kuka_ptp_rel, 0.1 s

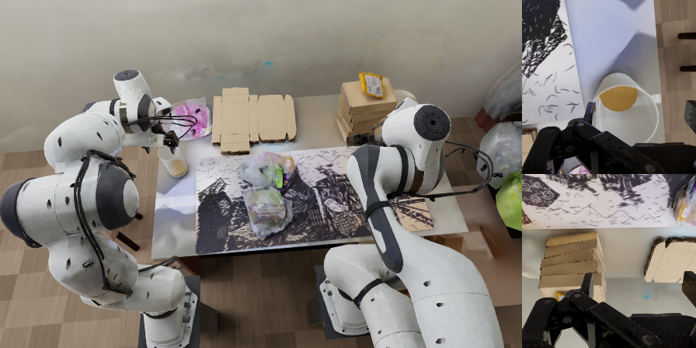R joints -5 -63 -5 -162 -2 126 -10, 344 -353 384, 46 0 -89, -1 100 -1, 88. L joints -9 3 9 -129 0 124 6, 493 315 181, -13 1 -99, 12 99 -1, 88. Camera -137 -19 1165, 46 -2 -89, -8 -100 -2

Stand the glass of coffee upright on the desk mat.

L: PTP_REL {A1 -0.22, A2 2.03, A3 -0.29, A4 2.60, A5 -0.37, A6 -0.62, A7 -0.32}
